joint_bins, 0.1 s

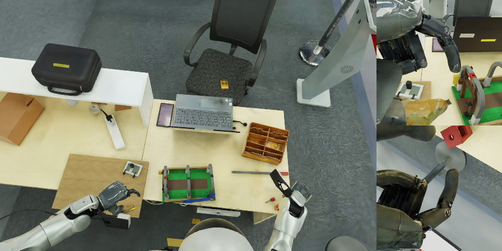R joints -20 -3 -23 -92 75 40 33, 379 -456 65, 2 -1 -100, 70 -71 2, 36, tips 26 106 127, 18 148 136, 2 107 74, -19 110 78, -39 109 74. L joints -22 84 -46 -129 1 10 -10, 255 253 284, -6 -55 -83, -90 38 -19, 36, tips 55 -109 117, 59 -152 129, 28 -105 68, 7 -114 72, -12 -119 68. Camera 74 43 1320, 46 1 -89, 5 -100 1

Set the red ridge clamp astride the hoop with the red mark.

129 128 127 128 129 127 127 94 128 128 128 128 128 128 128 128 128 128 128 128 128 128 128 128 128 128 128 128 128 128 107 128 128 128 128 128 128 128 128 128 128 128 128 128 128 128
